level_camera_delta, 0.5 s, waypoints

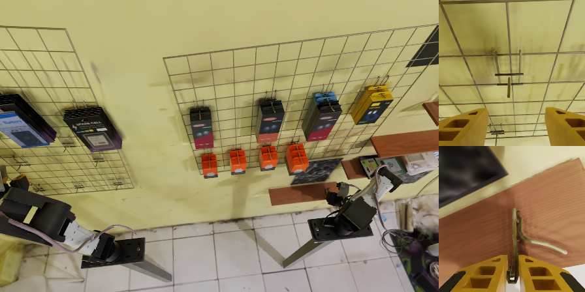R 568 1356 509, -19 73 66, 93 35 -12, 7. L -701 767 359, -15 38 91, 98 14 11, 45. Camera 1144, -2 85 52, 100 2 0

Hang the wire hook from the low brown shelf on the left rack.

R505485480500500502493 L600480480480507515501
